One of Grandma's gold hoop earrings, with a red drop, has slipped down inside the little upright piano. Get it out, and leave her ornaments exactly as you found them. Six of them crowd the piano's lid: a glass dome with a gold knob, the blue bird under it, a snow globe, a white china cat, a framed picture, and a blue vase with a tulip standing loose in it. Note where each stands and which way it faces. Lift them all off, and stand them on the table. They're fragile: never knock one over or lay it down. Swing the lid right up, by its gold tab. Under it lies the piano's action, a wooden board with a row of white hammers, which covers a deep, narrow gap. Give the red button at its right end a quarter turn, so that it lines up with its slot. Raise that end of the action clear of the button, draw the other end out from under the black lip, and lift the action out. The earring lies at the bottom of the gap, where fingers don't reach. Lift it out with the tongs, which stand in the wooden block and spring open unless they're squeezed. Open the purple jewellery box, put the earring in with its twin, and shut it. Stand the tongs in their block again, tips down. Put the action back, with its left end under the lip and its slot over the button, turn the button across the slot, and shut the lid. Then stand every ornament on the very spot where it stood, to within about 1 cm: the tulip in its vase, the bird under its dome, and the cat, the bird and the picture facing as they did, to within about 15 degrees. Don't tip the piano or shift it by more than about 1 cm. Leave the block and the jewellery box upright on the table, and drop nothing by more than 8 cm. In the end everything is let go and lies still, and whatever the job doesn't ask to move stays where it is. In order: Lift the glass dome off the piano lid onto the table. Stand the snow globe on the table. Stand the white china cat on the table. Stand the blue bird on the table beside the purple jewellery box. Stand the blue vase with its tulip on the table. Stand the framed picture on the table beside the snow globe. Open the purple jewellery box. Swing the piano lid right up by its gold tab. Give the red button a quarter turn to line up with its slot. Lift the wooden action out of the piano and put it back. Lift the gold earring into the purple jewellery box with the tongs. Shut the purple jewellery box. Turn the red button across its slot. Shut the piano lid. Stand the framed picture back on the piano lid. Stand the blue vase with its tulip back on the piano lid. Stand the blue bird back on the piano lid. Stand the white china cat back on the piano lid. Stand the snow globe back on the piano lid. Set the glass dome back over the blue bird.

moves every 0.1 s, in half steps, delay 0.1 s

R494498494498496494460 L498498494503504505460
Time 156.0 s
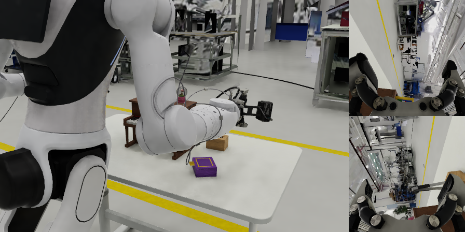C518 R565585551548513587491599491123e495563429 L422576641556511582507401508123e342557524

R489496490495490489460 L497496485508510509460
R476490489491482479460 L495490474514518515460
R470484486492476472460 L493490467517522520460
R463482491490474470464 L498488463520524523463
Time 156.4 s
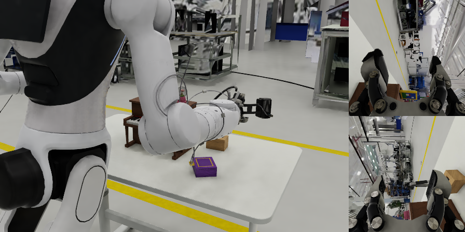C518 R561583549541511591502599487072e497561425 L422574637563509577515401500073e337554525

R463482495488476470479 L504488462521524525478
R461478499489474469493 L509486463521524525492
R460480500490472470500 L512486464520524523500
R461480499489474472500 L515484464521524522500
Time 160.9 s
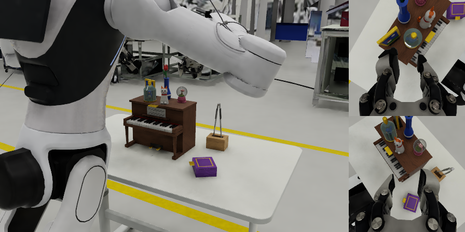C518 R509555551468565569591501541044e541527430 L464560588560580506508501400033e351535574

L538522489498502504500e531482525
L532542505
L533546500
L528538499
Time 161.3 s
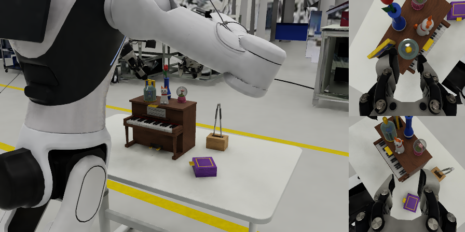C518 R509555551468565569591501541044e541527430 L472566586557582505508500400033e360535578

L517526501e513494508
L511520498e507488510
L502510503
L500506504
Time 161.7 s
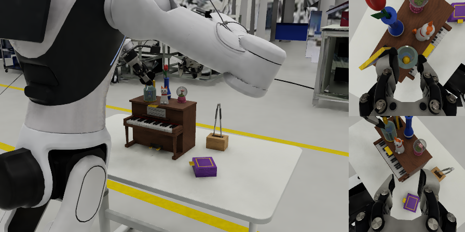C518 R509555551468565569591501541044e541527430 L476571586557582504507500400033e363535578

L500502504
L500502504
hold
hold
L499500503501500502472
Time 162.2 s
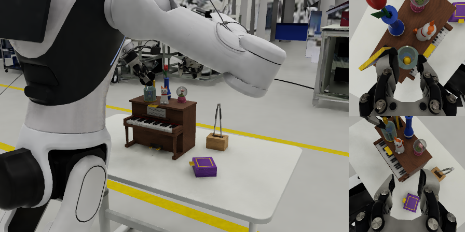C518 R509555551468565569591501541044e541527430 L476572586557582504507500400033e363535579

L498500501501500502472
L500500500500500500484
L500500500500500500492
L500500500500500500492
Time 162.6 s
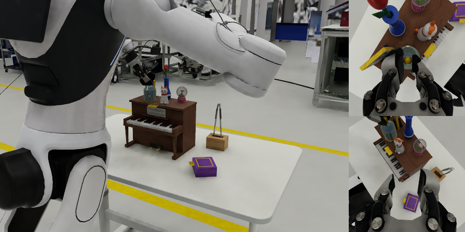C518 R509555551468565569591501541044e541527430 L476572586557582505508500400014e363535579

L500500500500500500492
L500494500
L498486501
L499466503
L502450503e504468521
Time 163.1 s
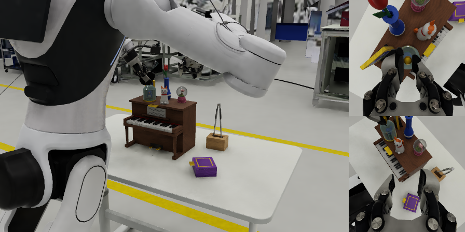C518 R509555551468565569591501541044e541527430 L476570586556582504508500400014e363534579

L502440503e505460526
L499438506
L491446504
L483454506
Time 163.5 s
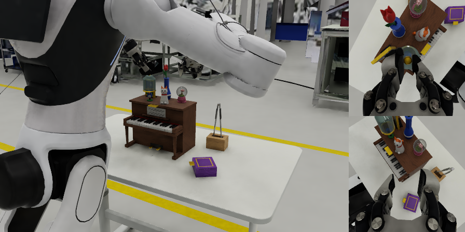C518 R509555551468565569591501541044e541527430 L476560586557582504507500400014e363528583

L456478509e451462505
L435494511e426458496
L432504513
L437512510
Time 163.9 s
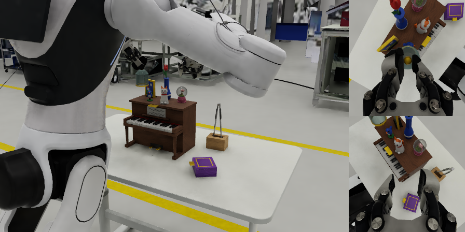C518 R509555551468565569591501541044e541527430 L468556587557582504507500400014e356523583

L434520509
L427524509
L448516508
L452524507
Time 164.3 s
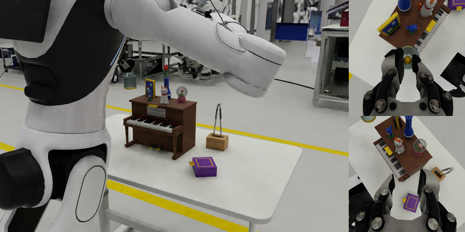C518 R509555551468565569591501541044e541527430 L454559589557582504507500400014e340518578

L447534506
L433546507
L456530505
L463540502
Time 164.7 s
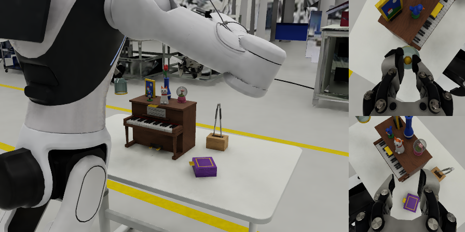C518 R509555551468565569591501541044e541527430 L444565591557582505508500400014e331513572

L465552501
L453568502
L469546503
L479550501
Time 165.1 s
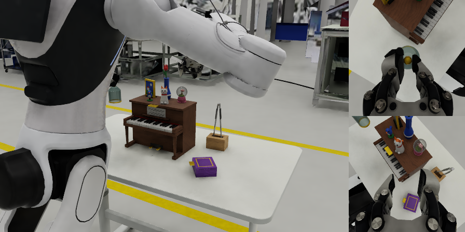C518 R509555551468565569591501541044e541527430 L438575591557582505507501400014e327510569

L488560500
L485576495
L491552497
L495552496
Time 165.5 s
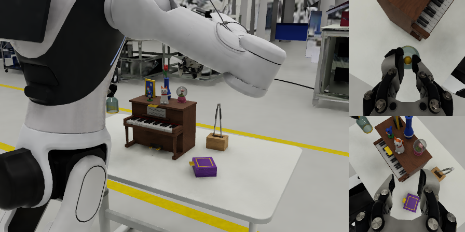C518 R509555551468565569591501541044e541527430 L435587592557582505508501400014e327512568

L502562499
L501576494
L500552496
L501548494
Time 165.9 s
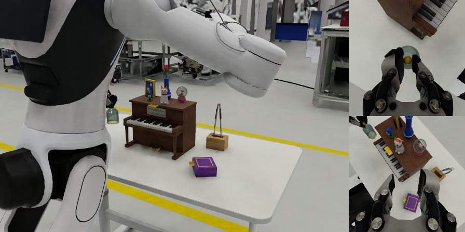C518 R509555551468565569591501541044e541527430 L435599592557582505508501400014e329517568

L503550498
L501550494
L501540497
L502532499
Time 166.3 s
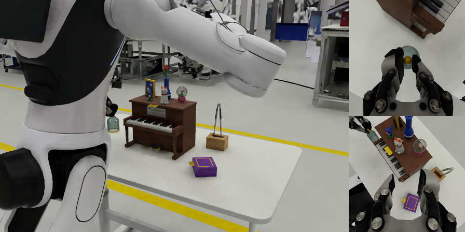C518 R509555551468565569591501541044e541527430 L435608592557582505508501400014e331522568

L501524497
L501520497
L501518497
L501516497
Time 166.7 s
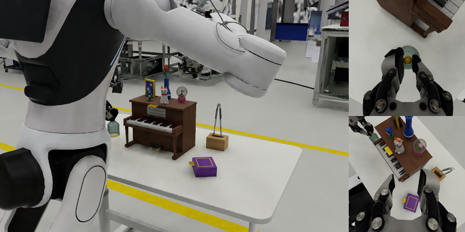C518 R509555551468565569591501541044e541527430 L435613592557582505508501400014e332525568

L501516497
L502516499
L501512497
L501506497
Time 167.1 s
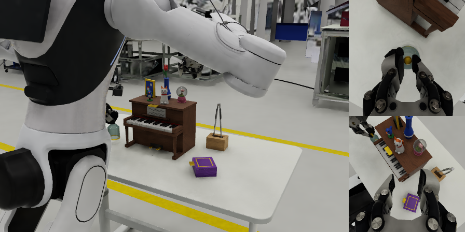C518 R509555551468565569591501541044e541527430 L435615592557582505508501400014e333526567

Le500508493
hold
hold
hold
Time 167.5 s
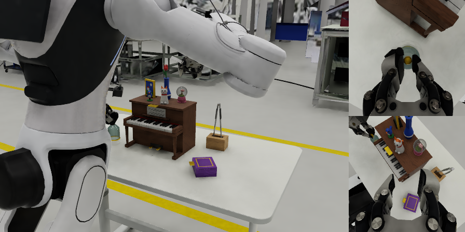C518 R509555551468565569591501541044e541527430 L435616591557582505508500400014e333527567

hold
hold
R503512515500502500517 L501506502
R505524533500502500517 L500512500
R504536550501508502511 L500514500
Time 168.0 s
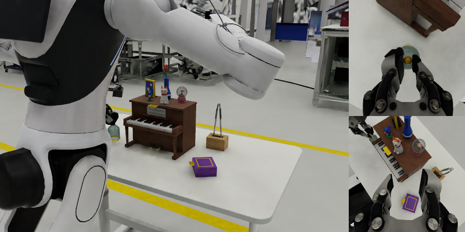C518 R509555552469565569591500541050e541529431 L435616592557582505508500400014e333527567

R504540557501512502500 L501516497
R500542559499514503500 L501516497
R498524537499508503500 L501510497
R491524537501508502500 L501506497
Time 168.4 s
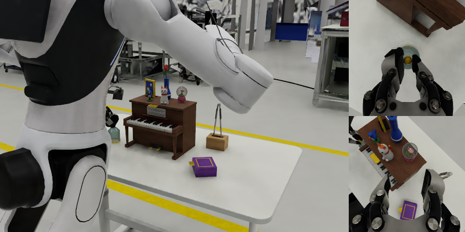C518 R511564563475565572594500533060e538540442 L435619592557582505508500400014e334529566

R494534549500512500500 L501504497
R486542556499512503500 L501504497
R485542557499508503500 L501504497
R479544556 L501504497
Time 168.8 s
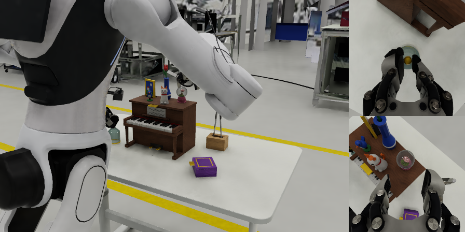C518 R510571573481565573597500526060e534547450 L436620592557582505508501400014e334529566

R486532540 L501504497
R488524529
R493522530
R492520524
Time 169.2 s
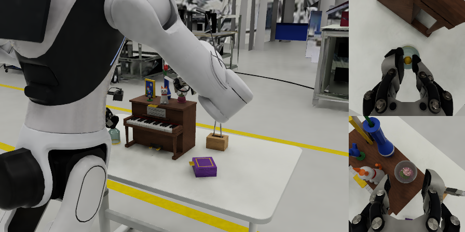C518 R507578581481565573597500525060e531551457 L436620592557582505508500400014e334530566

R495512515
R498506508
R499504506
R499502503502502499470 L500500500500500500519
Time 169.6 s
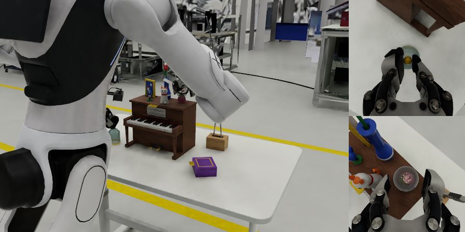C518 R506580584480565573597501525060e530552460 L436621592557582505508500400014e334530566

R501500502502502499470 L500500500500500500519
R497500499500500500480 L500500500500500500515
R497500499498500501486
R497500499500500500486
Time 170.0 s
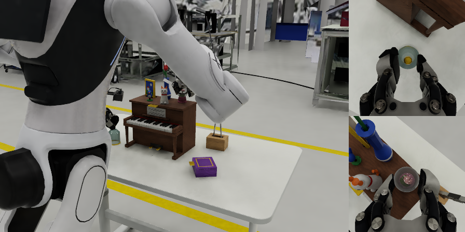C518 R507580584481565574597500524044e530552460 L436621591557582505508500400032e334530566

R500500500501500502486
R500500500
R502488499 L494492499
R504476500 L489486498
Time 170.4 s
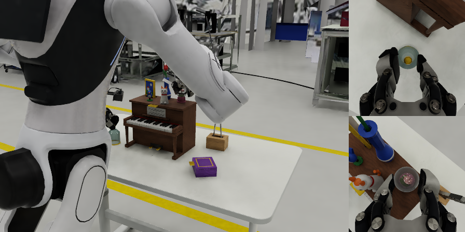C518 R506580584481565574597501525044e530552460 L436620591557582504507500400032e334529566

R516462492 L478470500
R528454484 L472458501
R544468469 L481456503500500500513
R557484459 L493458500500500500513
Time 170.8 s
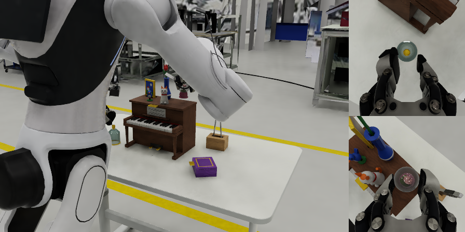C518 R509574581480565574597501525044e532550457 L432614591557582504507500400034e331524566

R559498455 L499460498502500499508
R557508456 L511454498
R555516453 L521448496501500497500
R557522449 L530442495501500494500
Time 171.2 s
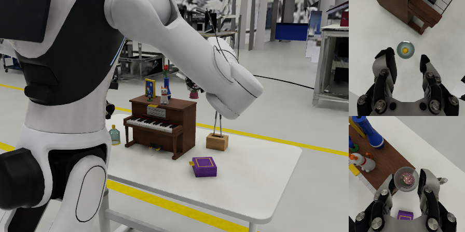C518 R519573573480564574597501525044e535545448 L433606589558582504507500400044e328520566

R540516467 L516462499
R539522468 L521462496502500496500
R542526461 L529454493
R556536450 L540444491501500494500
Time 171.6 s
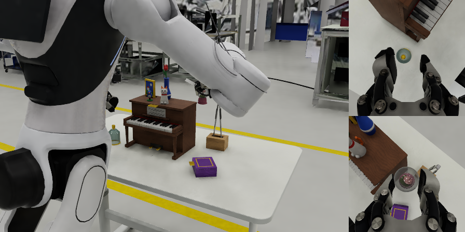C518 R527577565480564574597501525044e537541440 L437598588560580504508500400044e328519567

R539524468 L529462493
R537528469 L528464492
R538534463 L536458489501500497500
R551546453 L548446486502502492500
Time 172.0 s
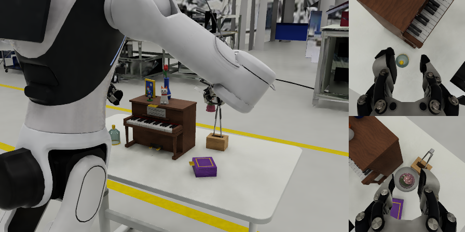C518 R535583558480564574597501525044e537536433 L443590586561579505508500400044e330520568

R534530468 L531464492
R533532469 L532464491
R537538464 L537460488501498497500
R544550455 L550448482500500493500
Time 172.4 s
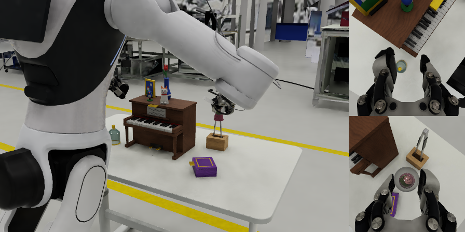C518 R542590551480564574597501525044e538533429 L450583584563577505508500400044e333522570

R531532470 L531466489
R529534472 L534468490501502494500
R534542468 L542464487e530528507
R542554458 L550454482501500494500e540534510
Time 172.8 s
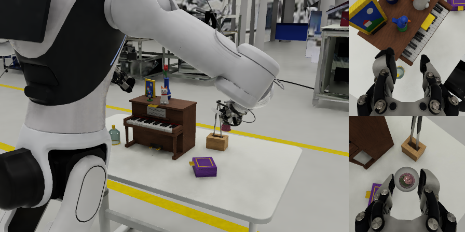C518 R548598545480564574597500525044e537532427 L458576582565576505508500400044e337525572

R525536472 L536466489501500494500
R521538474 L535472487500500496500
R526548471 L542468487500500496500
R533560462 L551464484
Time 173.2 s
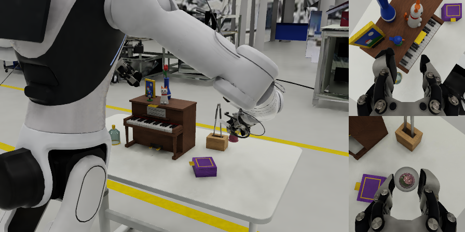C518 R554606539481564574597500525044e536533426 L466569579568574505508500400044e344530574

R520540475 L534476490502500496500
R515534483 L528486492
R515534486 L524494494
R516536485 L524494494
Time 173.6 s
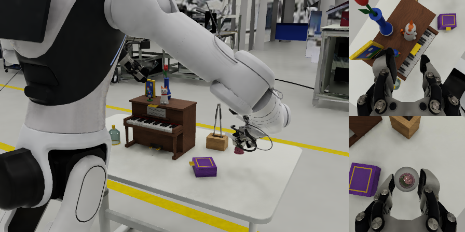C518 R558615533481565574597500525044e535536427 L473565576569572505508500400044e351533575

R512526490 L518494495
R510520493 L515496497499500498500
R508516495 L512496500
R505510497 L507498500
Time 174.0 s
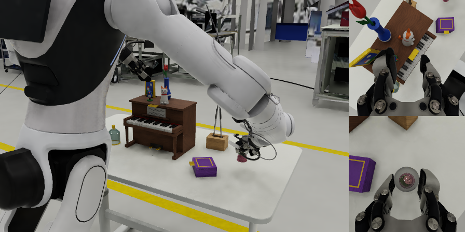C518 R561620531481565574597500525044e534539429 L476564576570572505508500400044e355535576

R503508498 L506500498
R503510501e507496507 L507504500
R504512500e507498510 L507506500
R507514496 L508506502
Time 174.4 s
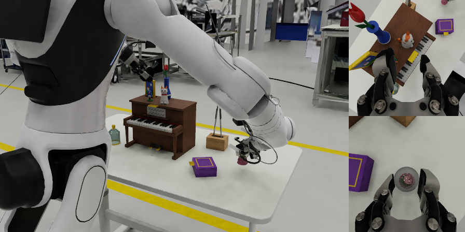C518 R561623530481564574597501525044e534539430 L478565575570571505507500400044e356535576

R505510497 L506504501
hold
hold
R500496504
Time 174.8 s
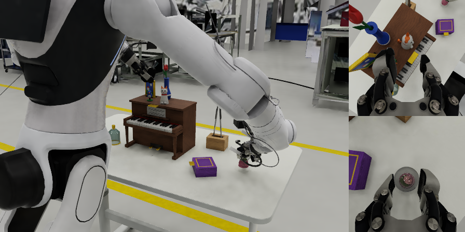C518 R562625529481565574597501525044e534540431 L479566575570571505507500400044e357536576

R499498503
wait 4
R500504500 L513512501
R500510500 L525524503502500499500
R500518500 L539538501
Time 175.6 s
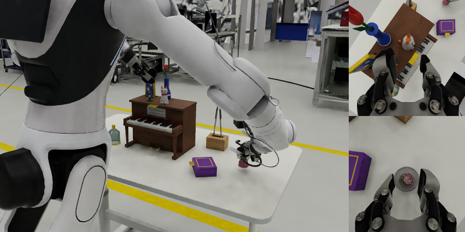C518 R562625530481564574597501525044e534540431 L480566576570571505508500400044e358536576

R501520502 L548548500
R501514502 L532532498
R501506502 L522520498
R500504500 L525522503
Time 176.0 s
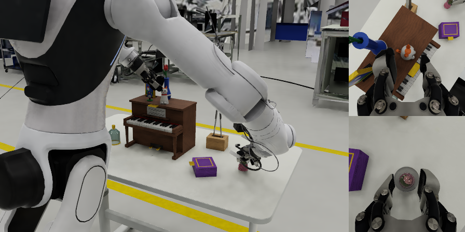C518 R562628530481564574597501524044e533542433 L488574576570571506508500400044e365540576

R500504500 L522522500
R498504501e508492505 L513514499
Re509490503 L507504500
R503500498 L504502500
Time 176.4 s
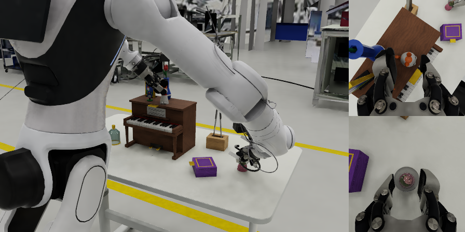C518 R561629530481564574597501524044e534542434 L491578577570571506508500400044e368541575

R506500498499500498517 L502500499500500500470
R504500500499500498517 L502500499500500500470
R504500500499500498513 L502500499500500500480
L500500500500500500488
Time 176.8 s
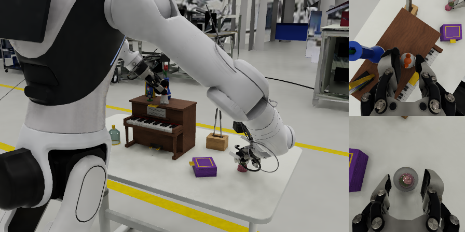C518 R561629530481564574597501525059e534541434 L491578576570571506508500400027e369542575

L500500500500500500488
L500500500500500500488
hold
R502492492 L500492500
R504484483 L500486500
R507474470 L500470500
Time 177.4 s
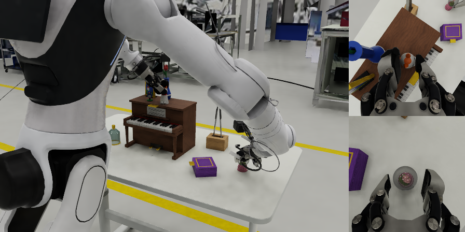C518 R562628529481565574597500525060e535540433 L491577576570571506508500400027e369541575

R507464460 L500460500
R489454476497500499480 L499448498
R469448496493502500480 L498444497
R450446515493500500487 L493452493
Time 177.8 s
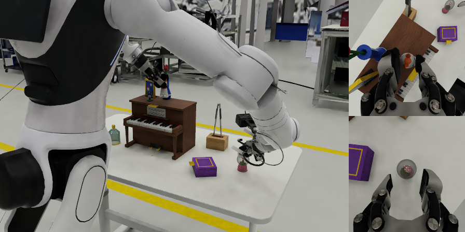C518 R562621524482566573597501523048e537532427 L491570576570572505508500400027e369540577

R448448522493500497500 L486464490
R445450526494500499500 L482472488
R462468515 L490480492
R463470517496500500500 L482492490
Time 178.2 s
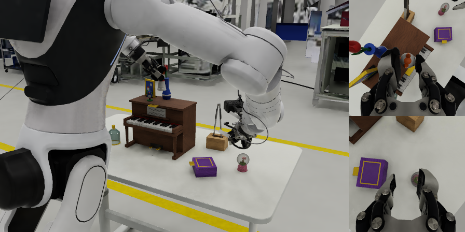C518 R552611529484569570598501522040e539523423 L489563574570571506508500400027e368538578

R456466524492502498500 L471498485
R443454534494500499500 L465502482
R463468524 L476502489
R461468525497500499500 L474512489
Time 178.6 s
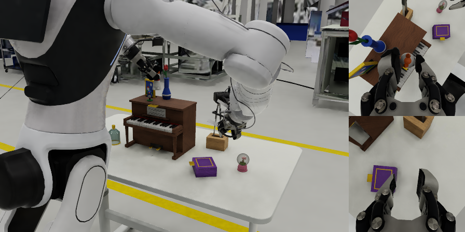C518 R544605533485573567598501520040e540521423 L484562571570571506508501400027e364537577

R455464529494504499500 L463520483
R442452540497502499500 L454528480
R461468528 L468520487
R459470529498500501500 L469526489
